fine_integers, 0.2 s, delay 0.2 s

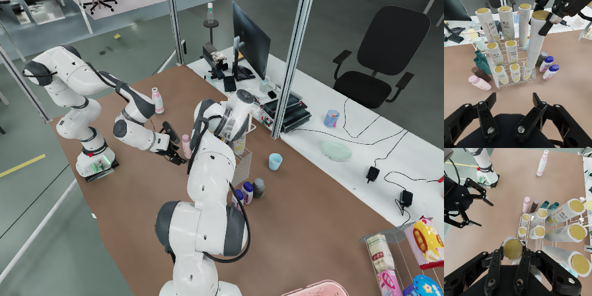R 422 -63 394, -10 39 -91, 97 24 0, 43. L 284 23 320, 59 -11 -80, -18 -98 0, 88. Camera -54 -692 1262, 42 51 -76, 78 -63 0
42223,-6295,39436,-17260,-21950,-3640,4274,28414,2286,32029,29155,-2575,9675,8753

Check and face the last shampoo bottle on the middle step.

44601,-6479,39467,-19733,-20140,-4177,228,32022,5276,34473,29941,-2657,7440,8800
